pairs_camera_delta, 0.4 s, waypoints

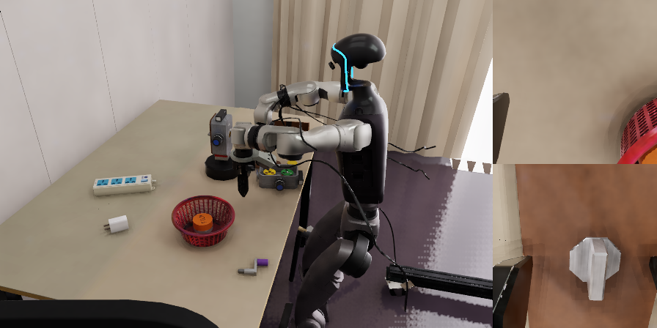R 57 -20 1460, 3 85 52, -49 47 -74, 59. L -4 61 1187, 2 86 51, -8 51 -86, 81. Camera 756, 0 -86 -51

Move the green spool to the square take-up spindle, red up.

R: position x=+15 y=-36 z=-65 rotation rx=-0.5 ry=-7.2 rz=-3.3 grip=+1 | L: position x=+0 y=+0 z=-1 rotation rx=-0.1 ry=+0.1 rz=-0.1 grip=+1
